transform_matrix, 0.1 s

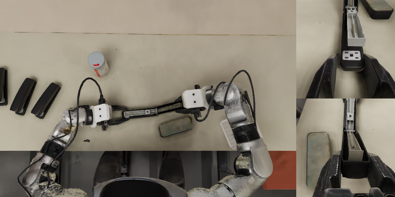R 262 -118 72, -14 71 -69, 98 20 0, 26. L 235 47 9, 14 -91 -38, -99 -15 1, 29. Camera 153 -2 855, 16 -3 -99, 3 -100 3
right matrix: -0.137 0.981 -0.140 0.262 0.675 0.196 0.711 -0.118 0.725 0.003 -0.689 0.072; gripper: 0.026
left matrix: 0.067 -0.988 0.136 0.235 -0.375 -0.151 -0.915 0.047 0.925 0.011 -0.381 0.009; gripper: 0.029

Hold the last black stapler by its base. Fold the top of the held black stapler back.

right matrix: -0.121 0.985 -0.122 0.267 0.689 0.172 0.704 -0.138 0.715 0.002 -0.699 0.044; gripper: 0.024
left matrix: 0.067 -0.988 0.136 0.235 -0.380 -0.152 -0.913 0.048 0.923 0.010 -0.386 0.009; gripper: 0.000
